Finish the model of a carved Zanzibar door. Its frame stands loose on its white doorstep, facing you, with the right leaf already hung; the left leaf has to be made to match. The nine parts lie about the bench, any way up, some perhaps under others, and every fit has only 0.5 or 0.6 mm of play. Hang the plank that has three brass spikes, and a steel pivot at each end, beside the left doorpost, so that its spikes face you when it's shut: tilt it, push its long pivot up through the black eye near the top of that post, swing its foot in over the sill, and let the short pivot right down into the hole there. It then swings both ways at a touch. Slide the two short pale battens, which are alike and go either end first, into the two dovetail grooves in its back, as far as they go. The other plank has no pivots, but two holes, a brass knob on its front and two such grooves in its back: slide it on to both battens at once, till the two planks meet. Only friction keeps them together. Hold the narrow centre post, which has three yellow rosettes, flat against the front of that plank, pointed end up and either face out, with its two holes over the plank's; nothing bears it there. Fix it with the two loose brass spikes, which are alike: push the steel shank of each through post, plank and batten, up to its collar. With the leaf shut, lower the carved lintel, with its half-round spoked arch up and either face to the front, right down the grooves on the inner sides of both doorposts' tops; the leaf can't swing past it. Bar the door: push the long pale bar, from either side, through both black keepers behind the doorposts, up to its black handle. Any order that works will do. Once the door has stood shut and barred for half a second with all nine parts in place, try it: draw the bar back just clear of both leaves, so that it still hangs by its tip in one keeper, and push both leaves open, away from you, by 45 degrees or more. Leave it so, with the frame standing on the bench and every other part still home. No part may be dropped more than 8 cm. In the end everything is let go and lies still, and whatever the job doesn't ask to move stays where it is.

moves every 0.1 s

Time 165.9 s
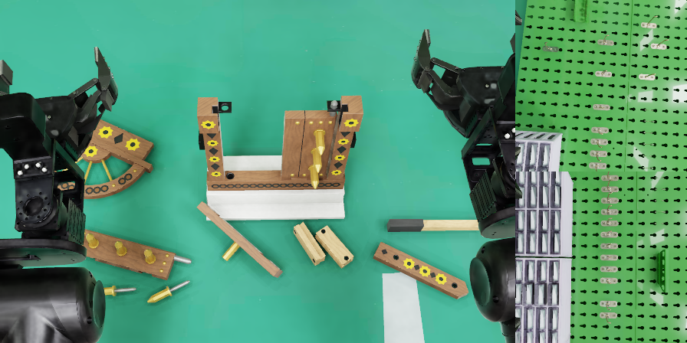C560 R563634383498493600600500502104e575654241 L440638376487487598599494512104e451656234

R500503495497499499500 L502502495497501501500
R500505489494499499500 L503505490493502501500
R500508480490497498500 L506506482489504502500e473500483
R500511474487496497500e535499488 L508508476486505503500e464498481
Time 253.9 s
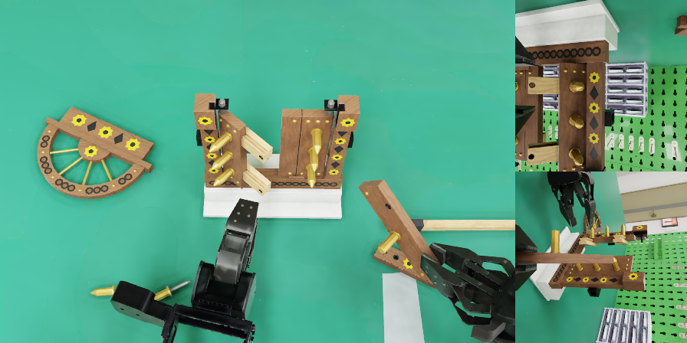C560 R551672322430524567570504572012e638609236 L498683344525501597500400501040e426644248

R478505496497512511490
R475507495497513512490
R470508494498512512490
R468509495499512513490
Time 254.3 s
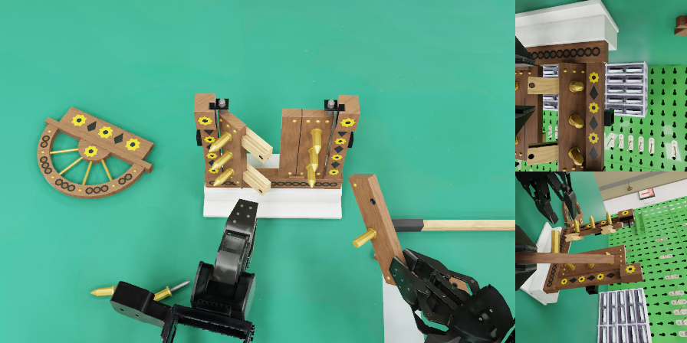C560 R542674321441515579580518557012e632620238 L498683343525501597500400501040e425643248

R467509495499512514490 L500499498498502500487
R465510495499511514490 L501498497495504500487
R465510496500511514490 L502495495492507500491
R465510496501511514490 L503493493490509499500e476485500
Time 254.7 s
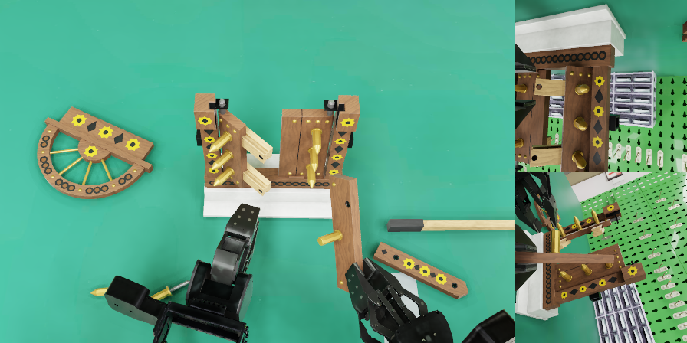C560 R529677320453504588584534543012e618636238 L499683341532510594500401510028e420640249

R465510495501510515490 L502491492489510500500e473482499
R465510496502510515490 L502489492488510500500
R469509497502509513490e445534484 L502487492488511499500
R472509497502507512490e446528483 L503488492488512499500
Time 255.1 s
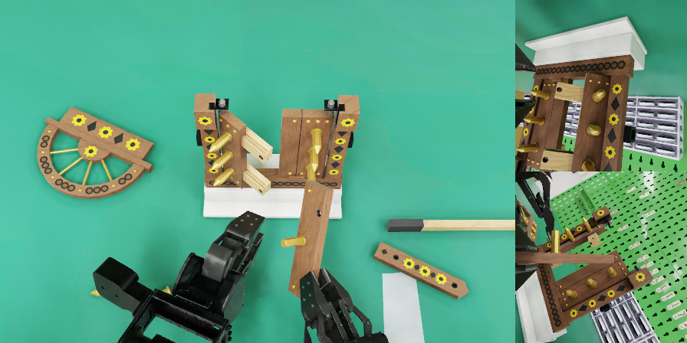C560 R516679318465492593580549534012e599650234 L500681336547527584503404529027e409631249

R481508498502506510490 L501488493488511500500
R485506498501504507490 L501487493488511500500
R493503500500502503490 L502487493489512499500
R497501500 L502487494489512499500
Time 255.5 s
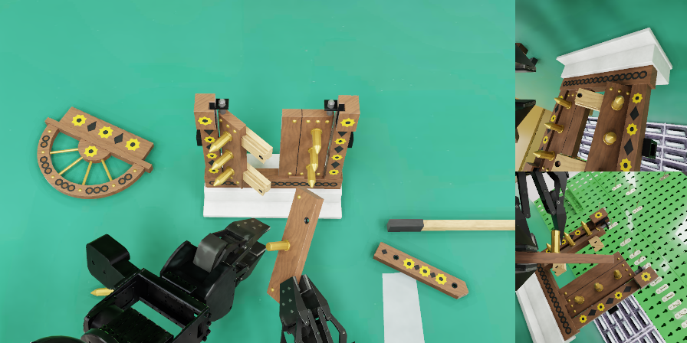C560 R511681318470488595577555532012e588655231 L502678331561541568509411546027e402622249

L501487494488511499500
L501486495489511499500
L501488495490511499500e495493498
L499491498491509500500e498499497
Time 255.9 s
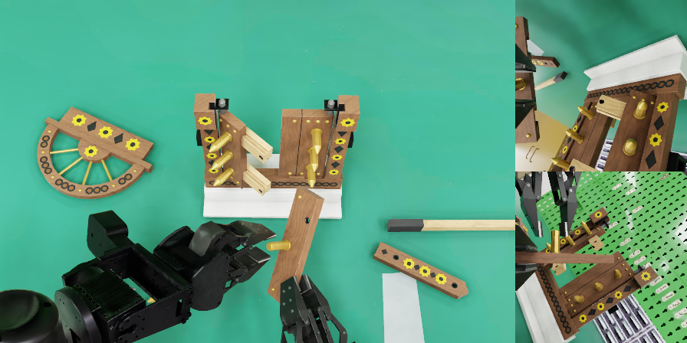C560 R512681318470488595577555532012e588655231 L503674327571551548517420558027e398617250

L499494498493506499500
L499494498494505499500
L500495497493506500500
L500493500494506500500
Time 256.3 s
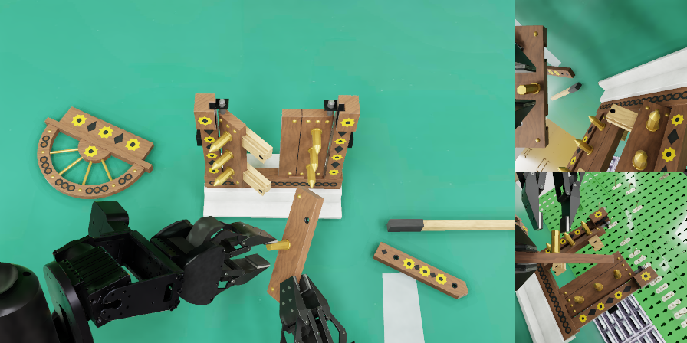C560 R511681318470488595577555531012e588655231 L504673324576555536522427564027e398616250

L500494501496504499500e503507498
L500495500497504499500e503510496
L500498500498502499500
L500498502
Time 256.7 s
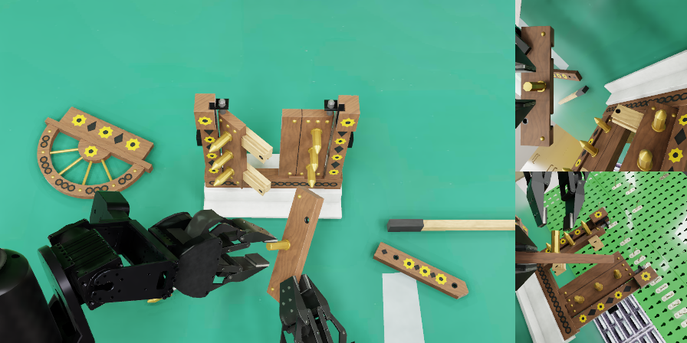C560 R511681318470488595577555531012e588655231 L504671324578555530525429566027e399618250

hold
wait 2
L503501501
L504503502
L506506503
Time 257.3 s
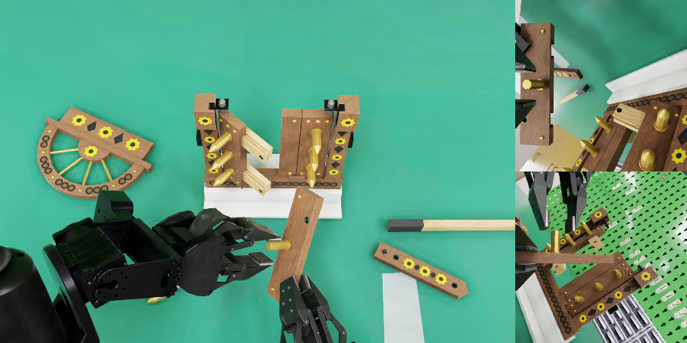C560 R511681318470488595577555531012e588655231 L505672325578555530524429566027e400619250

L506507504e509515499
L506506503e509516497
L505504503
L504504503499500500500
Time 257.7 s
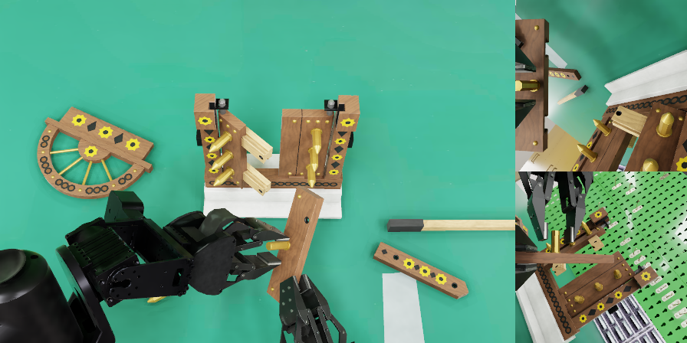C560 R511681318470488595577555531012e588655231 L507673326578555530525429566027e403623250

L504504503
L503502503e507511496
L503503502e507513494
L503503502
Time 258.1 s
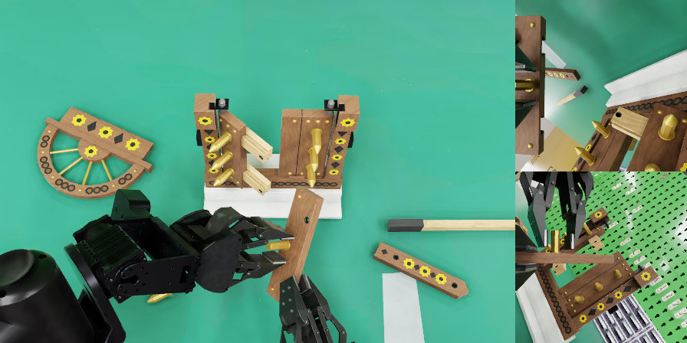C560 R511681318470488595577555531012e588655231 L509675326578555529525430567027e405627249

L501502501500500500473
L500501501500500500473
L500501501500500500484
L499500501500500500491
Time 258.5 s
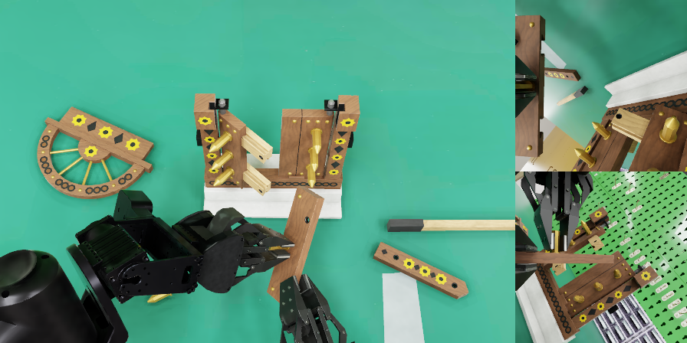C560 R511681318470488595577555531012e588655231 L509675326578555529525430567010e406628249

L499500501500499500491
L499500501500499500491
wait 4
R500500500500500500514
R500500500500500500514
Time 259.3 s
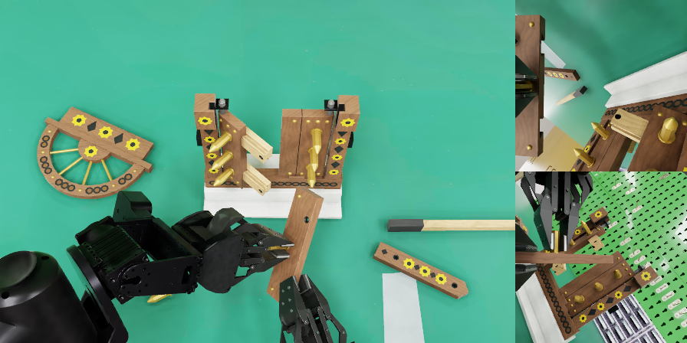C560 R511681318470488595577555531017e588655231 L509675327578555530524430567010e406628249

R500500500500500500512
hold
hold
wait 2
R502501496
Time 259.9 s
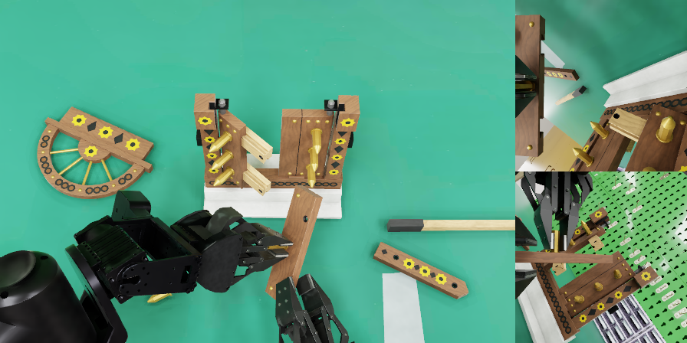C560 R511681318470488595577555531025e588655231 L509675327578555530524430567010e406628249

R503501491
R508502483499501499500
R512503478499501498500
R518501482497499494500 L500500501503500499491e503510492
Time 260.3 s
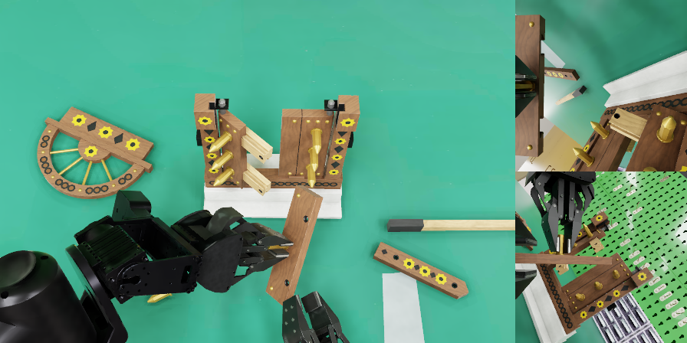C560 R513681312470488595578554531025e591655228 L509675327578555530524430567010e406628249

R522499487495499491500 L500500501506499499491e503511488
R527493497495499487500 L499501502509496497491
R528489505495497484500 L499500502512495496491
R530485510495496483500 L498502500514495497491
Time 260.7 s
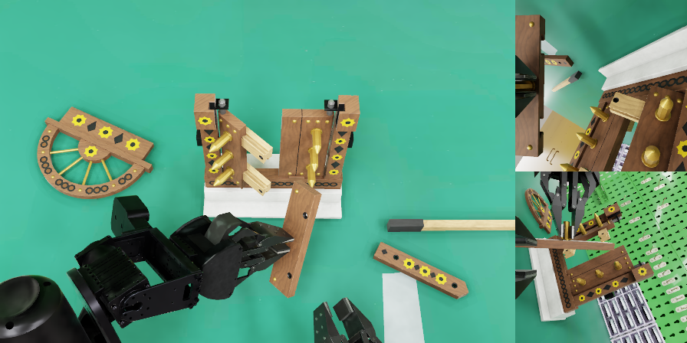C560 R524680310466504594587539530025e611645229 L509674328578545543518418555010e406631244

R531484511495496483500 L498501501515495497491
R529484510495495484500 L498501501515495496491
R530484510495495484500e538461504 L498502501515494496491
R529484510496494483500e534459501 L497503504515494497491
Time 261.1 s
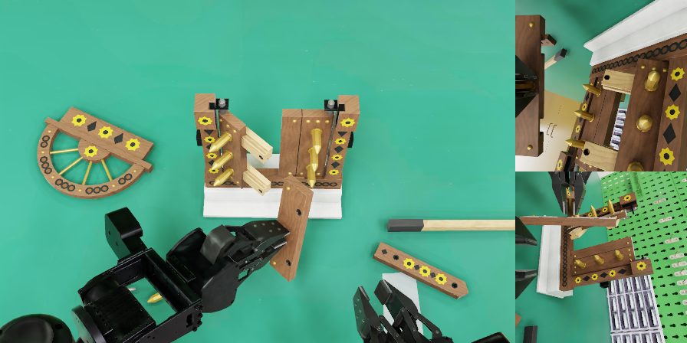C560 R534676313462519591592522533025e626631232 L508673330576531557510407537010e406633239

R530483511496494484500 L497502507515495497491
R530483512496493484500 L493502514515494497491
R530482512497492484500 L491502517515494497491e513513495
R530482513497492484500 L492502519513494497491e515513498
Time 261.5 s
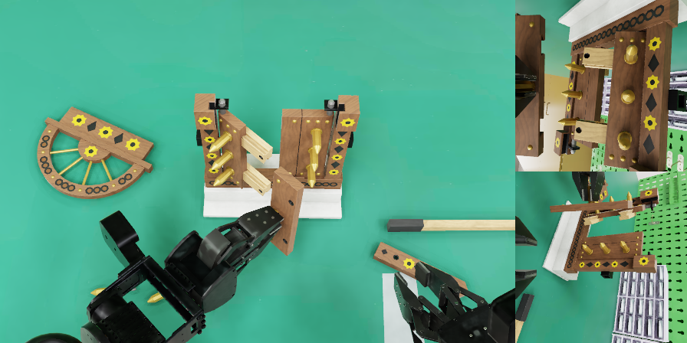C560 R546672316459537583590501544025e638613233 L506672336572510569503401512010e410638237

R530483513497491485500 L493501521511494497491
R528482512498491486500 L495500519508496498491
R527484512498493488500 L497500515505498499491
R520487510499494491500 L499500511503499500491
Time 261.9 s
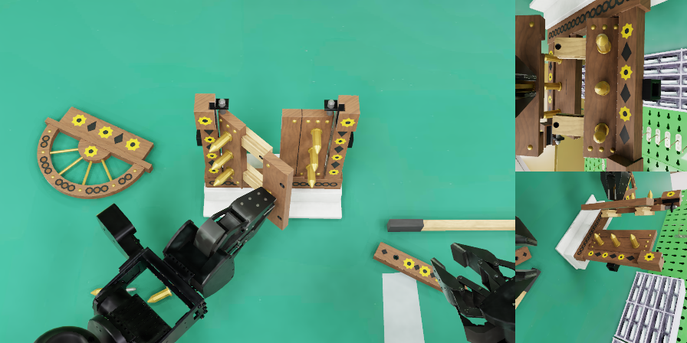C560 R556667320456549575582488556025e643600231 L504672343569501573499400501010e414641239

R516489508500495493500 L500500507
R513491506499496494500 L501500504
R511492505499497495500 L501500503
R509493505500497496500 L501500503
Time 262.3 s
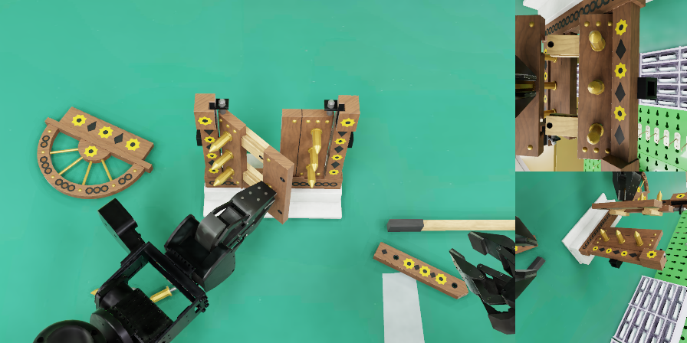C560 R561665321456554572577483561025e644595230 L504672344568500573499400501010e415641240

R508495504500497496500 L500501502
R506496503
R507496504500499498500
R507497503499498497500
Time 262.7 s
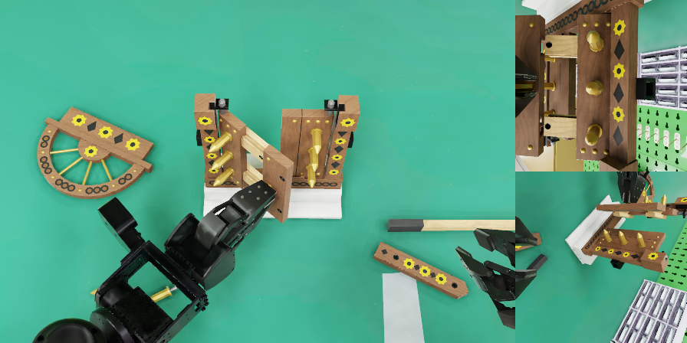C560 R563664322455557569574480564025e644594230 L504672345568500573500400501010e415641240

R509495504499498497500
R506495503
R504497503
R502499501
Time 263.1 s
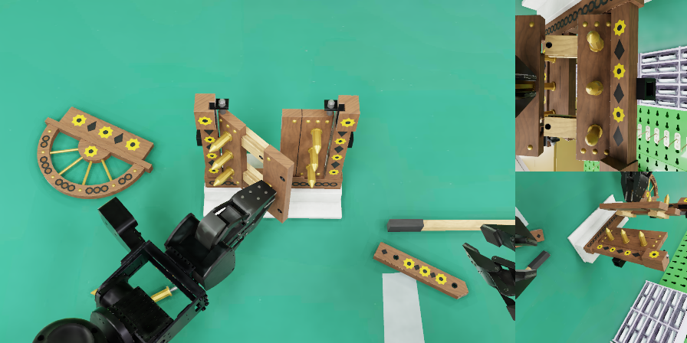C560 R564663323455558568573479565025e645593229 L504672345568500573500400500010e416641240

R502500501
R502499501
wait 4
L499500501
L499500501500501499491
L498500501
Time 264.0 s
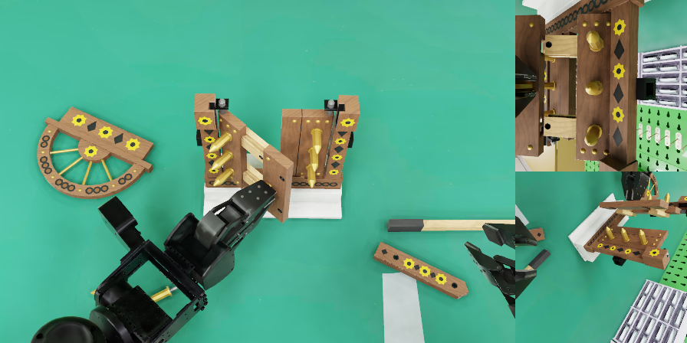C560 R565663323456558568573479565025e645593229 L504672345569500572499400500010e416641241

L497500502
L498499502
L498499502
L498499502
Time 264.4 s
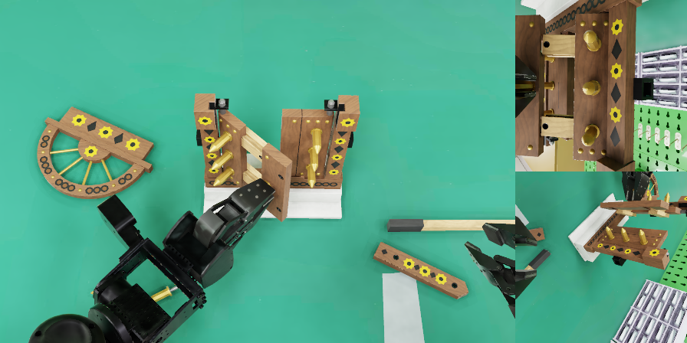C560 R565663323456558568573479565025e645593229 L504672345569500572499400500010e415641241

L498500502
L498501502
L498501502
L499500501
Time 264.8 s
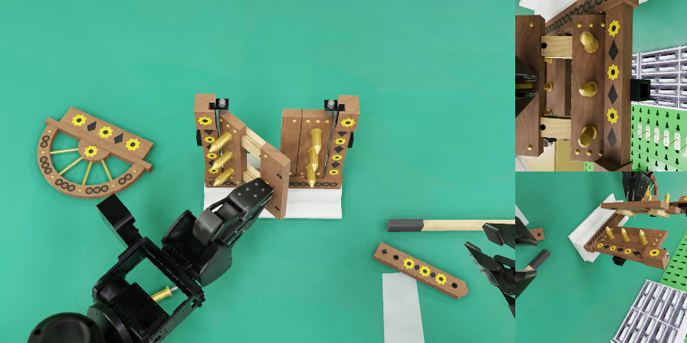C560 R565663323456558568573479565025e645593229 L503673346569500572499400500010e416641241

L498500501
L498499501
L498499502
L498499502
L497500501
L497500501
L498500501
hold
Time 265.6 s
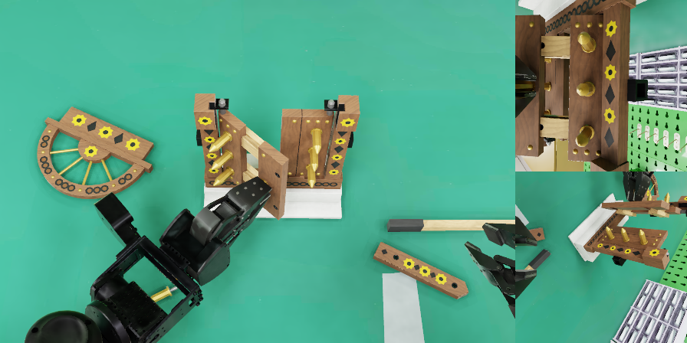C560 R565663323456558568573479565025e645593229 L503672346569500572499400501010e415641242

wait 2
L499500501
L498500502
L497500503
L496500503
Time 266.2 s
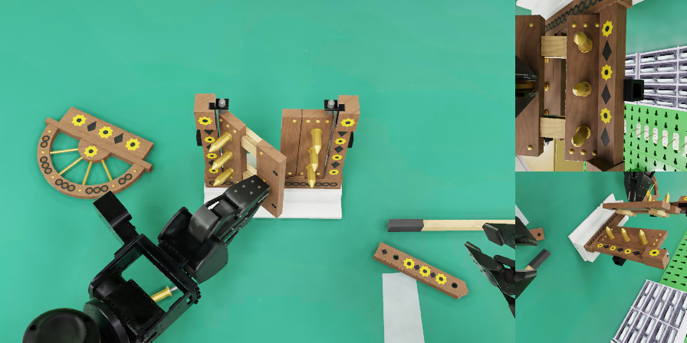C560 R565663323456558568573479565025e645593229 L502672347569500572499400501010e415640242

L495500504
L495499505
L495499505
L495500505
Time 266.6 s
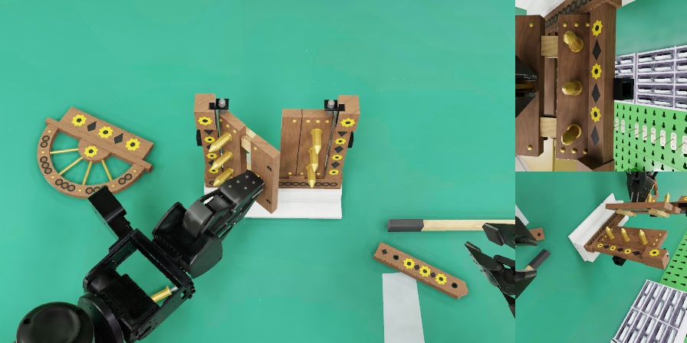C560 R565663323456558568573479565025e645593229 L500672349569500572499400501010e415640243

L495500505
L495500505
L495500505
L494500505
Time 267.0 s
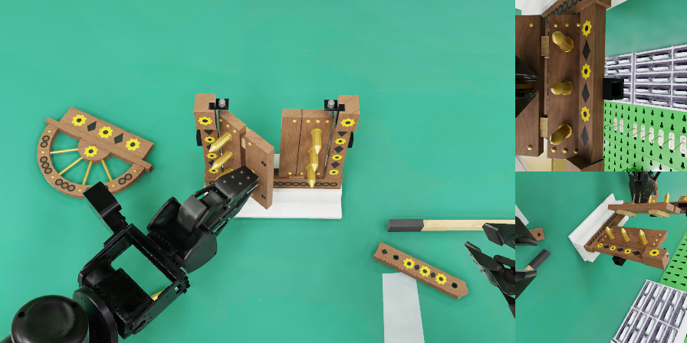C560 R565663323456558568573479565025e645593229 L498672350569499572499400501010e415639244

L495500505
L495500505
L497500503
L498500502
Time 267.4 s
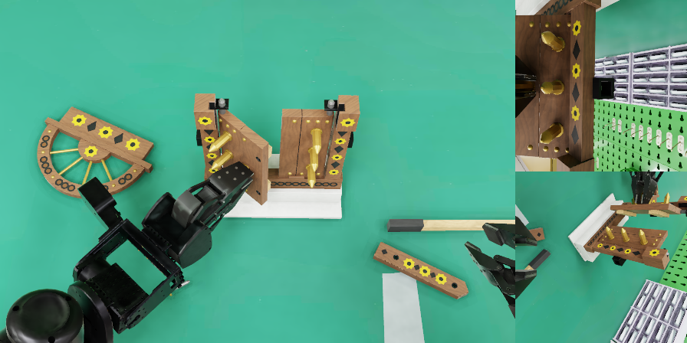C560 R565663323456558568573479565025e645593229 L497672352569500572499400500010e415639245

hold
hold
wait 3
L500500501499498500491
L501500502499496500491
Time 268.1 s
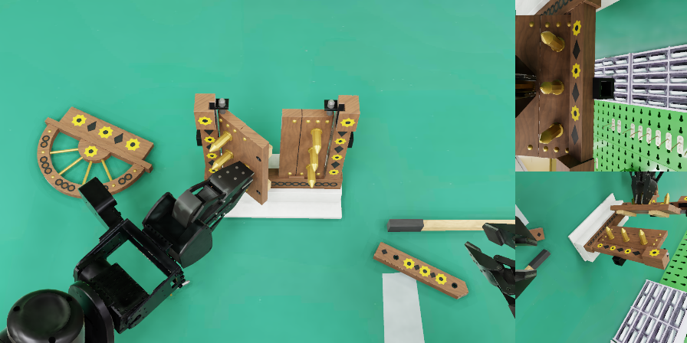C560 R565663323456558568573479565025e645593229 L497672352568500573499400501010e415639244

L502499503500492500491
L503499503500488500491
L504499504500486500491
L504499504500486500491
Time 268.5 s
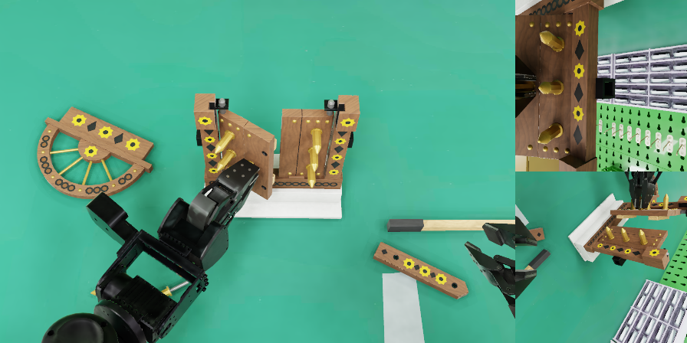C560 R565663323456558568573479565025e645593229 L499672353556500583499400501010e420644241

L504499504500485500491
L503499505500485500491
L503499505500485499491
L503499505500485499491
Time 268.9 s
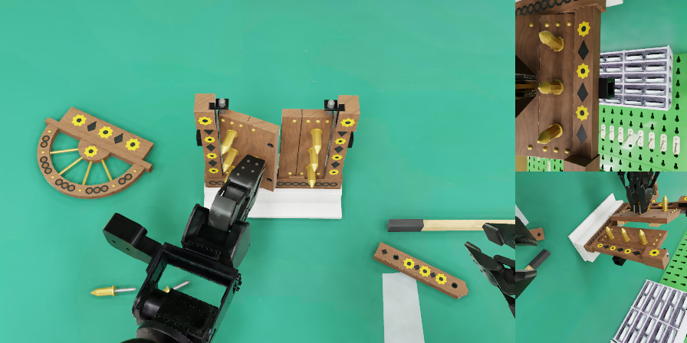C560 R565663323456558568573479565025e645593229 L501672355537500593499400501010e429650238

L502499505500485500491
L502499505500485500491
L502499506500485500491
L502499506500486500491
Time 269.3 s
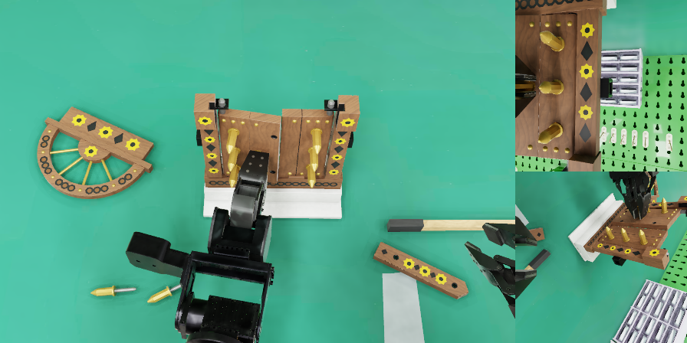C560 R565663323456558568573479565025e645593229 L502672358517500599499400500010e442654238

L502500506500487500491
L501500505500487500491
L500500504500490500491
L500500503500494500491
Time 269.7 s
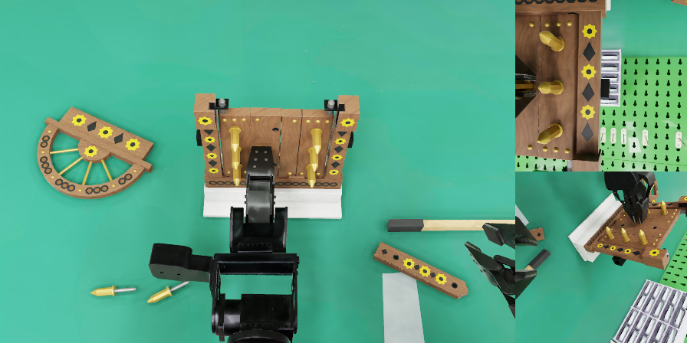C560 R565663323456558568573479565025e645593229 L502672360502500600498400500010e454655240

L500500501500497500491
Le500498505
Le498498504
hold
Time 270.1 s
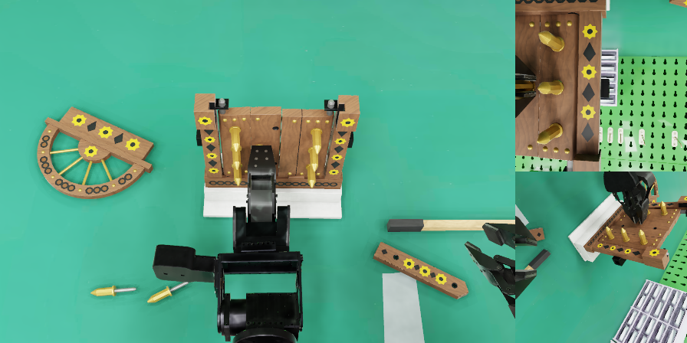C560 R565663323456558568573479565025e645593229 L502672360500500600498400500010e455654241

hold
hold
R501504503499498497500
R502508506497496495500 L500500498
